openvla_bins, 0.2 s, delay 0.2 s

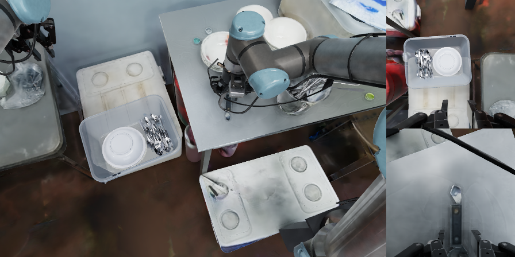R 121 -109 834, 0 39 92, -100 -8 3, 42. L -390 -197 648, 0 39 92, -95 30 -12, 30. Camera 756, 0 -39 -92

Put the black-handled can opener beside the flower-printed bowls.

128 128 128 128 128 128 123 128 128 128 128 128 128 88
